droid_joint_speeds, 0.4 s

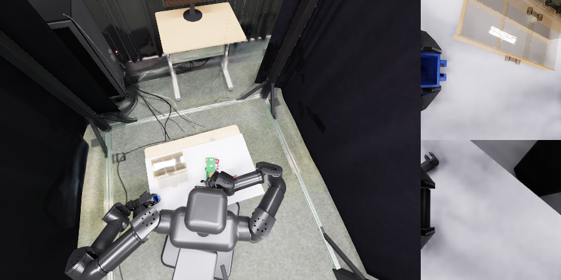R joints -70 -33 106 -142 11 51 71, 194 -20 100, -14 9 -99, 52 85 0, 45. L joints -81 137 -137 -130 14 -2 -37, 106 352 49, 33 -51 -80, -84 -54 0, 39. Camera 66 -6 1294, 38 2 -92, 8 -100 2

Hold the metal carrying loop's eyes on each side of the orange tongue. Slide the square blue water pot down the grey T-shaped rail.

[0.15, 0.41, -0.12, 0.15, -0.12, 0.63, -0.10, 1.00, 0.00, 0.00, 0.00, 0.00, 0.00, 0.00, 0.00, 1.00]
